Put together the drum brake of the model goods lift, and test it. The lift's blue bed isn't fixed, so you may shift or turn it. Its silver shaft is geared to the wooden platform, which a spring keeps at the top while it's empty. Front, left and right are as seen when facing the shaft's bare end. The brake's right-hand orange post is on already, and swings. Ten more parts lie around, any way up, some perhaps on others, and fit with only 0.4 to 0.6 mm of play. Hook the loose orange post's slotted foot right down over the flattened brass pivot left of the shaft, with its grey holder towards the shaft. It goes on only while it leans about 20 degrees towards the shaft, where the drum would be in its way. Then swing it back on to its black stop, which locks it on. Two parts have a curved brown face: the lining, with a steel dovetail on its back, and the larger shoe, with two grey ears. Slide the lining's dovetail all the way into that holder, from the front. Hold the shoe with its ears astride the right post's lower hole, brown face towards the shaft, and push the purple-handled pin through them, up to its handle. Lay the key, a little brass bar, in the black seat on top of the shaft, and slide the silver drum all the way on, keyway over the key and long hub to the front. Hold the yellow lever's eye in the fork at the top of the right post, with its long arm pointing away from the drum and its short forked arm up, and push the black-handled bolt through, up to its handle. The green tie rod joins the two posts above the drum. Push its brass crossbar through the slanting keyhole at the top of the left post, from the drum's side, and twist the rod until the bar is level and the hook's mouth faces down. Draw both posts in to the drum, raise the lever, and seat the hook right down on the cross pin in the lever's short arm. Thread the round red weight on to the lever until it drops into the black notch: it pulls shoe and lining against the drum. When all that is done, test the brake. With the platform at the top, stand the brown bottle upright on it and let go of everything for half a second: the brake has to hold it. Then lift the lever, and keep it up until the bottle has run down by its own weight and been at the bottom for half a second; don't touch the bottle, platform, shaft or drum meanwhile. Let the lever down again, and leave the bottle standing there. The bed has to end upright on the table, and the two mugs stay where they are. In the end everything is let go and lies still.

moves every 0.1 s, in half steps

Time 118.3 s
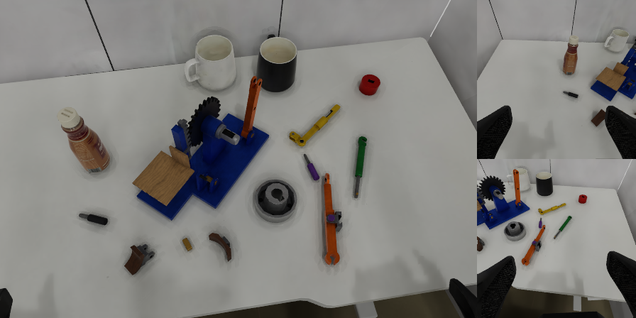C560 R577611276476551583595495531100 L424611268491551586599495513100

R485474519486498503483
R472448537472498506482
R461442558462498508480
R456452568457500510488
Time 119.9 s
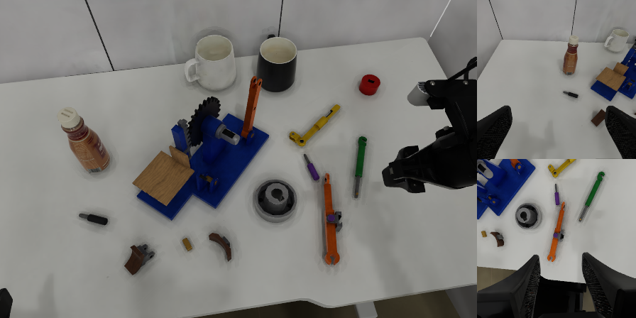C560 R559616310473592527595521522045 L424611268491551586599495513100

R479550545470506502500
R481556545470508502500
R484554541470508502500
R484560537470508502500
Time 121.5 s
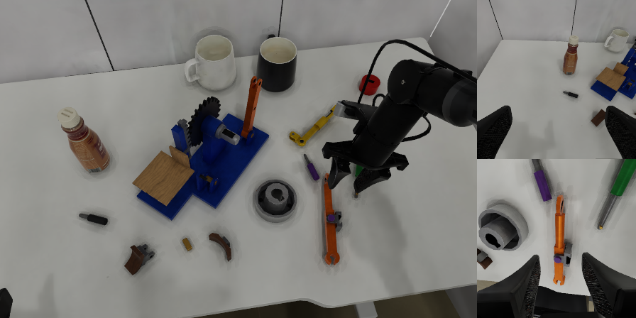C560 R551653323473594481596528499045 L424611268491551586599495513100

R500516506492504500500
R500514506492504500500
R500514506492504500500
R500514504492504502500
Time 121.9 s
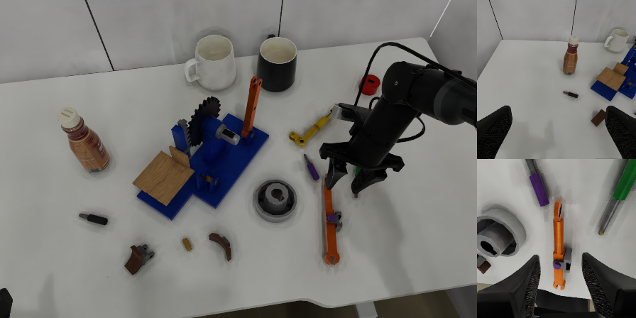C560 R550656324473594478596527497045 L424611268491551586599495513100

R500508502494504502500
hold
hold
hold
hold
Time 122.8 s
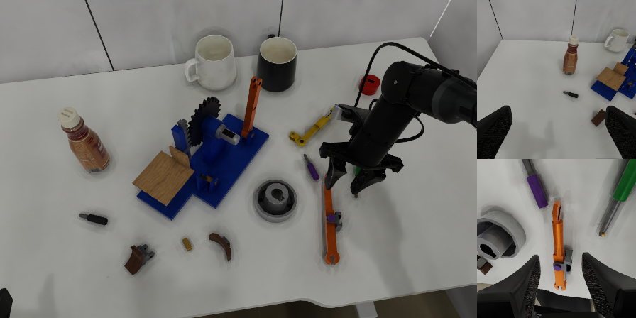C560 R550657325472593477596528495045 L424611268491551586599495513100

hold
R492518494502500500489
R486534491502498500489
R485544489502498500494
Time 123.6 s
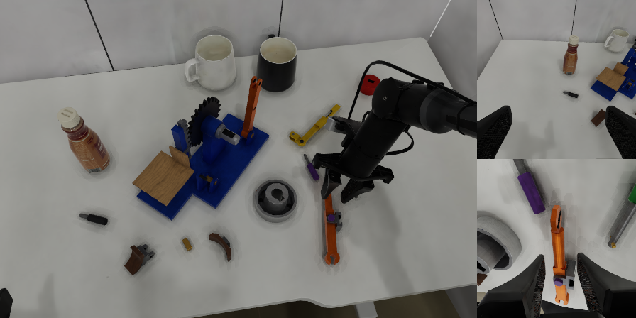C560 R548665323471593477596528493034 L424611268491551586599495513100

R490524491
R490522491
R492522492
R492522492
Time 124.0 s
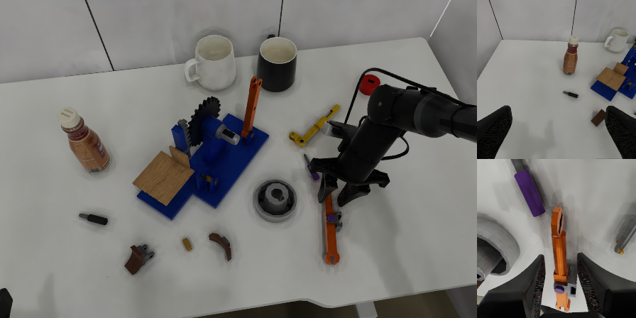C560 R547667323471593477596528494034 L424611268491551586599495513100

R494518492
R496512492
R496508494
R496506494
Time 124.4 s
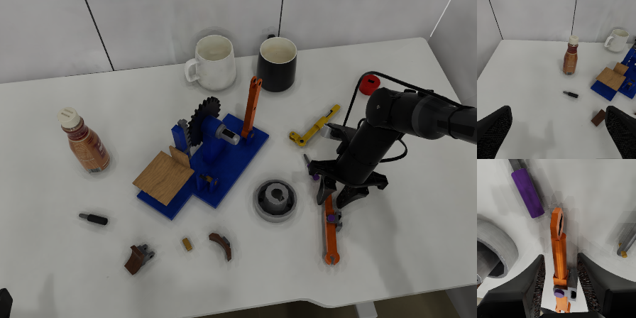C560 R547668322471593477596528494034 L424611268491551586599495513100

R496506494
R496506494
R498506496
R500504498
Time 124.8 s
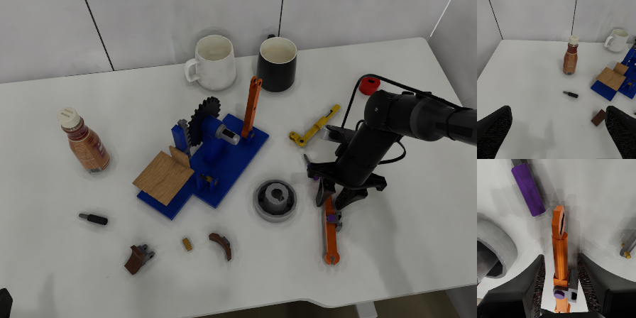C560 R547669322472593477596528495034 L424611268491551586599495513100

hold
hold
hold
R500500498500500500467
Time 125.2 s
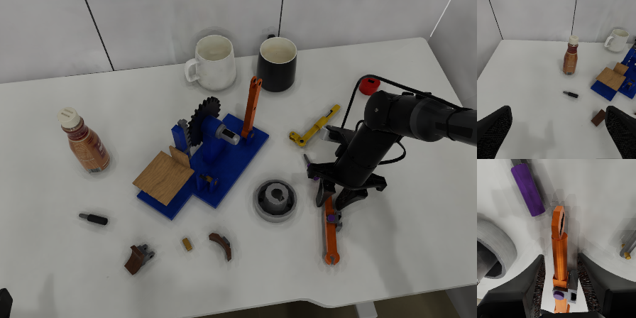C560 R547669322472593477596528495026 L424611268491551586599495513100

R500500500500500500467
R500500500500500500482
R500498500500500500488
R500498500500500500488
R500498500500500500488
R500480500
R500462500
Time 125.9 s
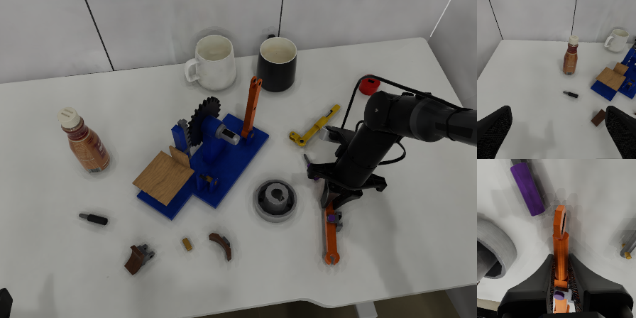C560 R547669321472593477596528495014 L424611268491551586599495513100

R500446500
R500434502
R502450504
R502468504
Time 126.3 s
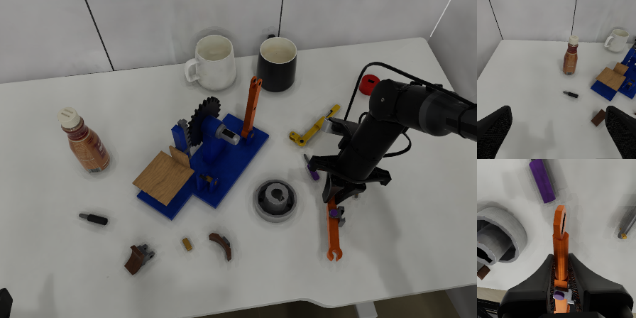C560 R546662321471593477596529495014 L424611268491551586599495513100

R502482504
R502486504
R502486504
R502486504
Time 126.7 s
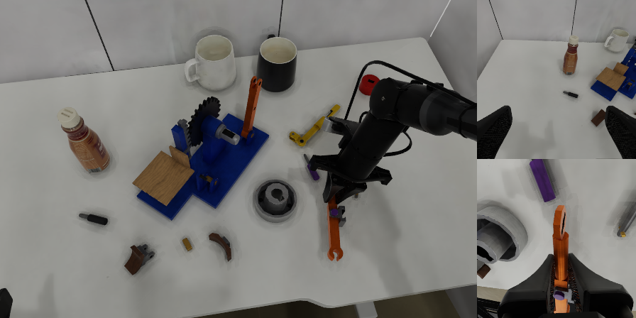C560 R546662321471593477596529495014 L424611268491551586599495513100

R502488504
R502492504
R500496502
hold
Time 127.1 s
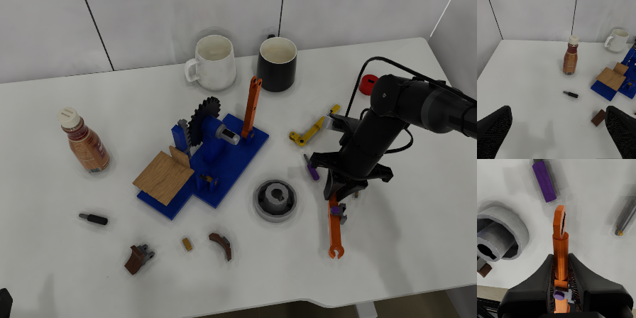C560 R546660322471593477596528495014 L424611268491551586599495513100

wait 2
R504470502512500501490 L519508513494510498500
R506440504524500501490 L537518526488520497500
R508424504530502502490 L548522537484526497500
R516428509536504500490 L557514549482532493500
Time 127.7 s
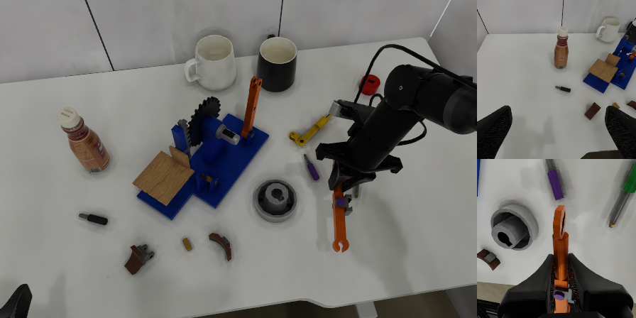C560 R547650323470595489595530499014 L429614272500557582600495504100

R523436515540506496490 L563502560480536491500
R519460515532506496490 L548496547486528491500
R521470523532508494490 L547488551489528489500
R525476527534508492490 L551484559487528487500
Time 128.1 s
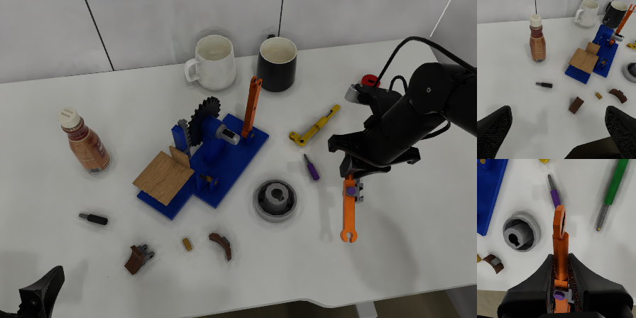C560 R550641325473596507596527502014 L437616279516567573599490488100

R523480527530508494490 L547484557489524489500
R522480533532506494490 L549488561489526487500
R522482537532506494490 L550492567489526487500
R522482539534506492490 L552494571487526487500
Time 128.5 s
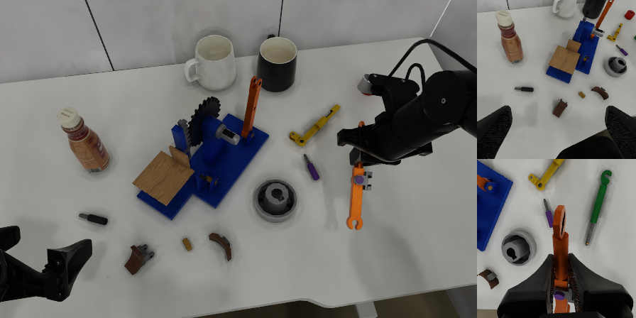C560 R554637329477594524597523503014 L444616289530572562595482476100

R522480543534506492490 L552502573489522487500
R520480543534506494490 L554508573489522487500
R518480545536506494490 L554514575487522487500
R512486537528504496490 L541506556492516492500
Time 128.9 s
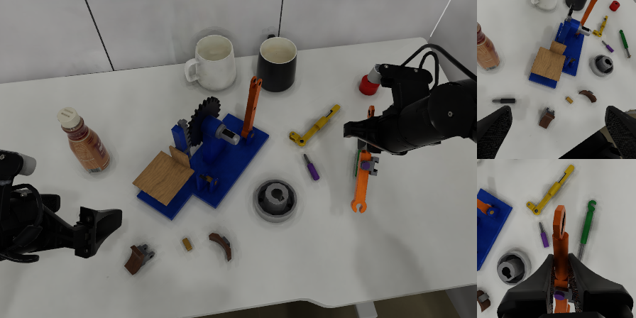C560 R557634335482590540598518503014 L452619300541576550591473467100

R508484536528502496490 L541512554492514492500
R506480540530500498490 L545522557490514491500
R506476544534500498490 L553528565489516489500
R504482538528500498490 L541522550492512492500
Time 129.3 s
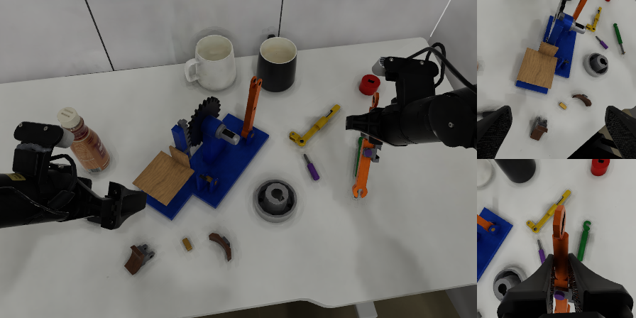C560 R559631340484584552599515505014 L458625308548578540587466463100

R500480538530498498490 L542526546494510492500
R496478538532494500490 L546534547492510494500
R492472542536492500490 L551544555490512491500
R492476536528494502490 L540532542492510494500
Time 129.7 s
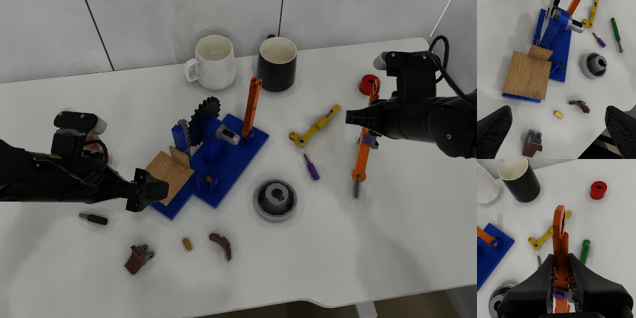C560 R559629345484576563599513509014 L465632315552579532583461461100

R486474533528492502490 L540534538494508494500
R480474533530490504490 L544542538492508494500
R474472535534488504490 L550552543490510493500
R476476529528490504490 L540540534494508496500
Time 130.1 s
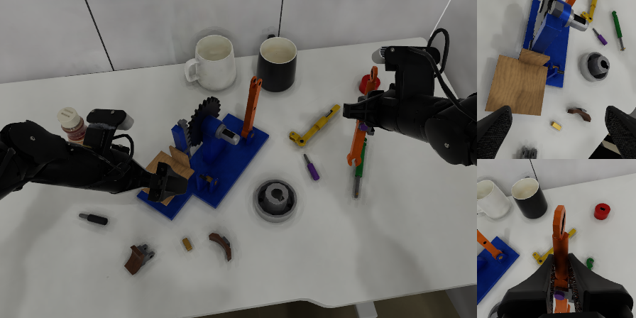C560 R557625349481567572598512514014 L471641320556579524581456460100

R462474528532482506490 L525516521
R448472529538474508490 L513498511
R429470524539466512490 L510492509
R417470517539462514490 L508492506
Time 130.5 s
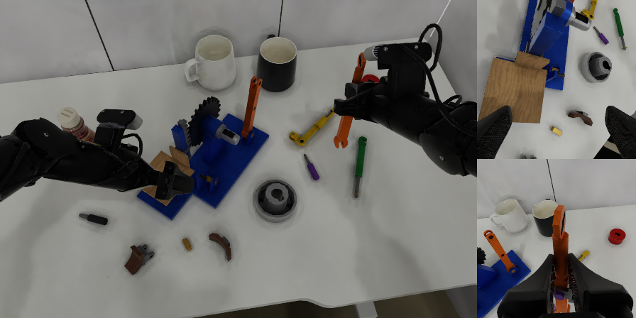C560 R550621354470552580595512528014 L472643321556580523580455460100

R406474503533456518490 L508492506
R400476493529454520490 L508494506
R397482480523452521490 L508494504
R397486470519450521490 L504496502
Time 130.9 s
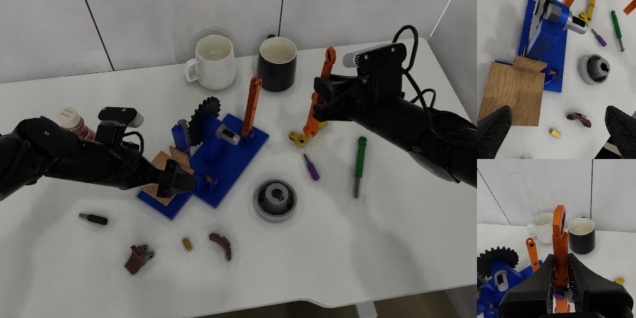C560 R535617354448537577585514551014 L473642322557579524580455459100

R427492476511464517490
R428496470507462516490
R422498464507460518490
R436498468505468518490
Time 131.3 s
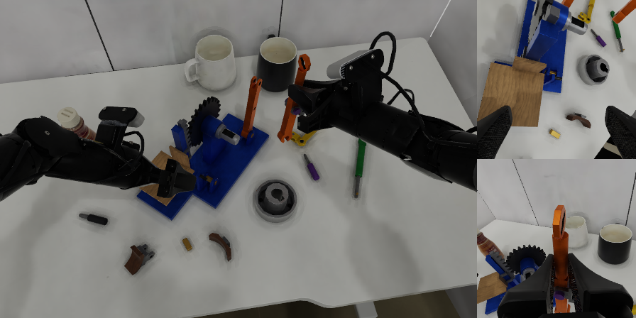C560 R525617350432529567573518566014 L473642322557579524579455459100

R430496464503464518490
R424496460501458520490
R438496467501466516490
R432496466501462518490
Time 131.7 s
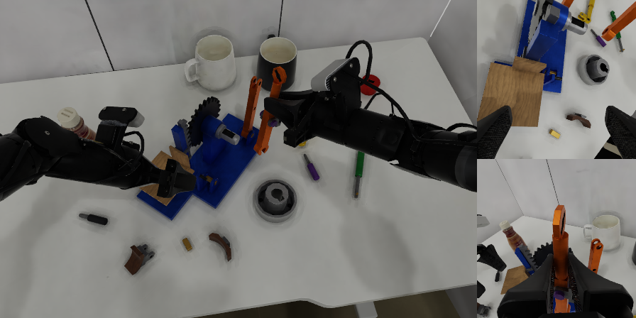C560 R516618346420525555560522577014 L473642322557579524579455459100

R424498466499458520490
R413506477497454522490
R413514485497456520490
R422516494497462518490
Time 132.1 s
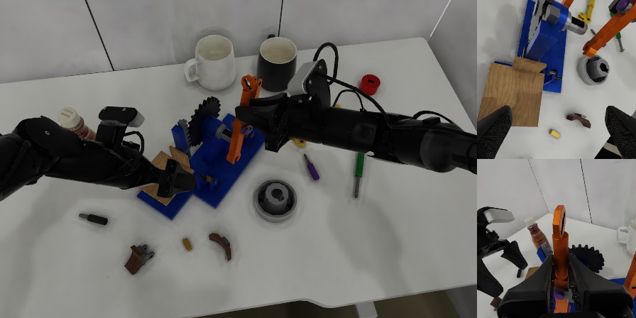C560 R502621344408519535539528588014 L473642322557579524579455459100

R442520499497474514490
R458520502499482512490
R470518502499488510490
R476514503502490508490
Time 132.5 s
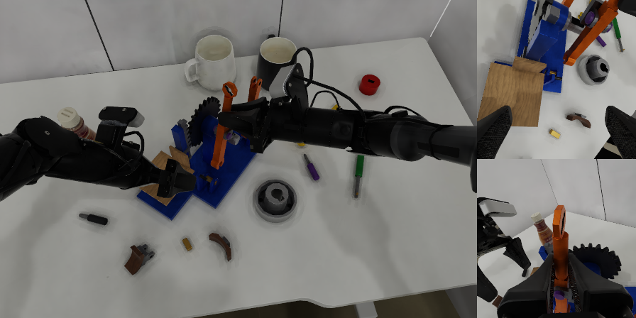C560 R496627345405518527532531590014 L473642322557579524579455459100

R484504501504494508490
R488502497504494508490
R492502494504496508490
R492502496501496510490
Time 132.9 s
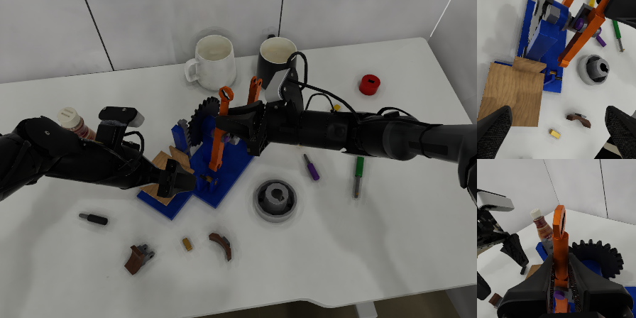C560 R495630345405518526530530590014 L473642322557579524579455459100

R494504496501496510490
R494508496502498508490
R494504494502498508490
R496498494502498508490
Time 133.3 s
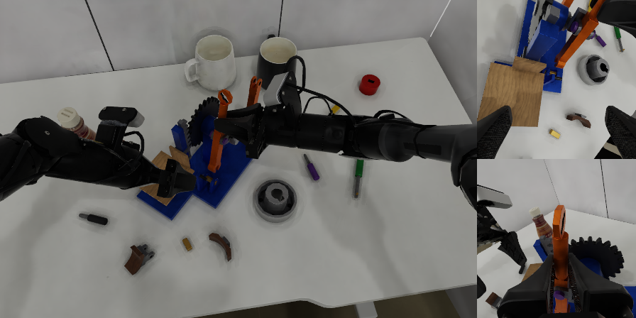C560 R494631345405517526530529591014 L473642322557579524579455459100

R496496494500498508490
R498496494500498508490
R498496494500498508490
R496496494500498508490
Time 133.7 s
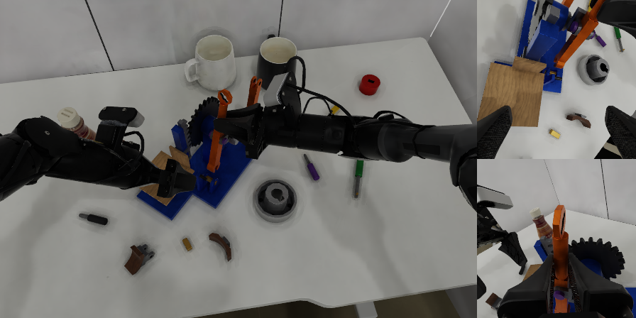C560 R494631345405516526529530591014 L473642322557579524579455459100

R498496494500498506490
R500498496
hold
hold
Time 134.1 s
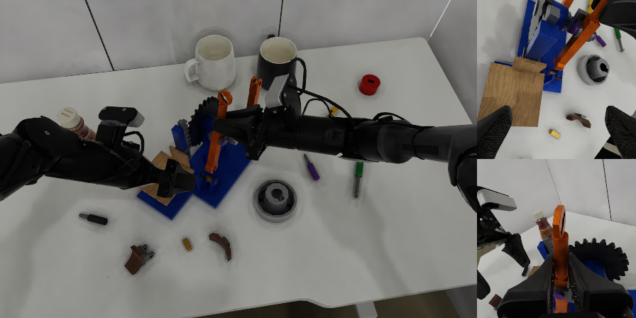C560 R494631344404514525528530591014 L473642322557579524579455459100

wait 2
R500506500
R500510498
R500514498498500500490
R500516498
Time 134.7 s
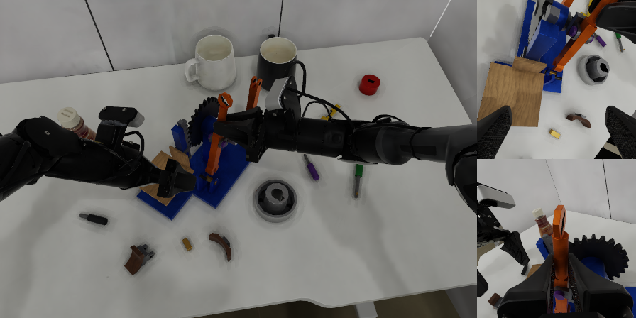C560 R494632344404514525528531591014 L473642322557579524579455459100

R500510498
R500504498
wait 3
R498500500
R498502500
R498504498
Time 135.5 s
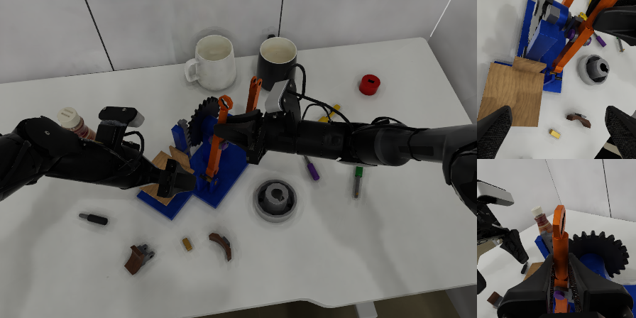C560 R494633344404514525528531591014 L473642322557579524579455459100

R498504498
R498504498
R496506496
R496506496
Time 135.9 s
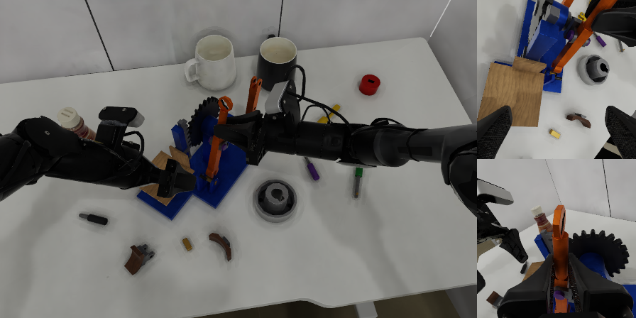C560 R494634344404514525528531591014 L473642322557579524579455459100

R496506496
R498504498
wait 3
R498502498
R498504498
R498506498
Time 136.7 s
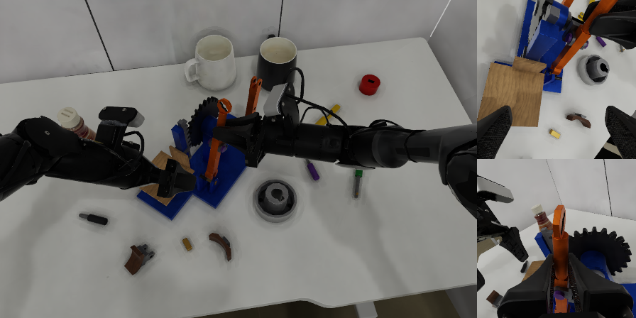C560 R493635344404514525528531591014 L473642322557579524579455459100

R498506498
R498506498
R500504498
R500504500
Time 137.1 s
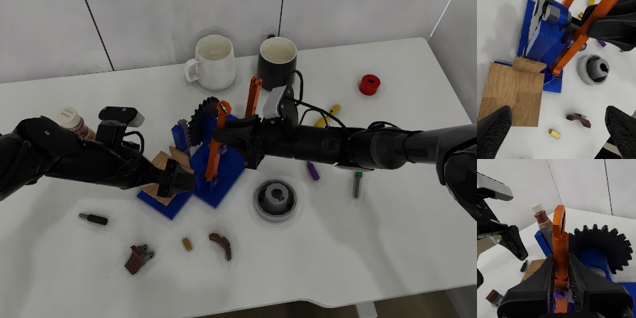C560 R493636343404514525528531591014 L473642322557579524579455459100

R500504500
R500504500
hold
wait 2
R500508498
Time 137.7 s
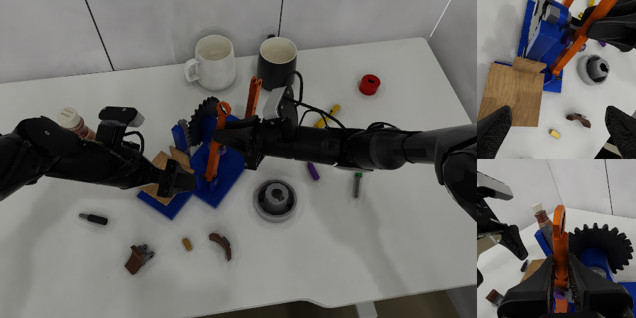C560 R493636343404514525528531591014 L473642322557579524579455459100

R498512498
R496516496
R496518496
R498512498
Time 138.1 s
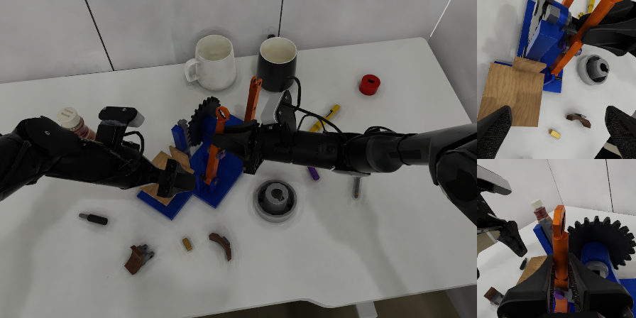C560 R492639342404514525528531591014 L473642322557579524579455459100

R500506500
hold
hold
hold
R494496492508502494490
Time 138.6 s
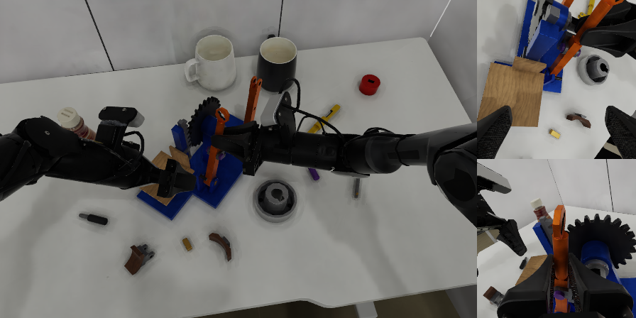C560 R492639342404514525528531591014 L473642322557579524579455459100

R491492485517502489490
R487492477525502483490
R483492475527502479490
R483494475529502480490
